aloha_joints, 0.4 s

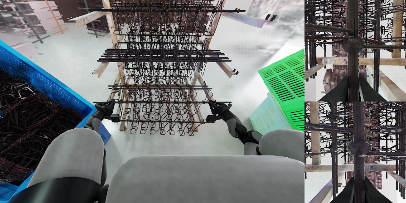R joints 25 15 34 -115 -65 -54 -6, 495 -284 528, 91 42 -1, 1 1 100, 9. L joints 24 14 34 -112 -66 -54 -5, 502 289 523, 91 -41 -1, -1 -1 -100, 9. Torso joints 256. Base. Camera 66 60 974, 70 0 -72, 0 -100 0
[0.419, 0.242, 0.593, -1.958, -1.154, -0.942, -0.088, 0.10, 0.443, 0.255, 0.600, -1.999, -1.134, -0.945, -0.105, 0.10, 0.256, 0.000, 0.000, 0.000]

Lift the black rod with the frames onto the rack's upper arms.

[0.428, 0.242, 0.669, -2.141, -0.877, -0.905, -0.384, 0.05, 0.446, 0.257, 0.671, -2.173, -0.860, -0.899, -0.394, 0.04, 0.256, 0.000, 0.000, 0.000]
